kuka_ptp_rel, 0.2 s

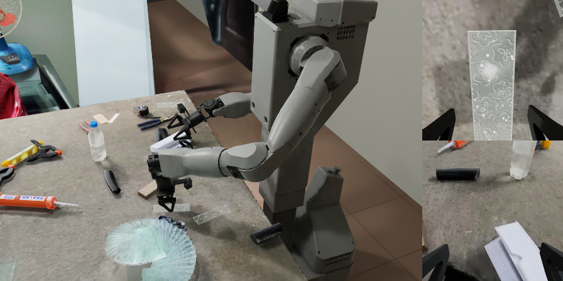R joints 32 -4 -3 125 -4 -27 0, 437 -247 125, 91 1 -41, 1 -100 2, 89. L joints 63 32 -94 -79 -35 -54 65, 549 99 26, -17 4 -98, 28 96 -1, 71. Camera 874 1507 1312, -27 -78 -56, -94 33 0

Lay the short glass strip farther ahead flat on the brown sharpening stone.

R: GRIP(88.9)
L: PTP_REL {A1 -0.37, A2 -0.12, A3 -0.02, A4 0.27, A5 -0.78, A6 0.06, A7 -0.55}
L: GRIP(72.0)
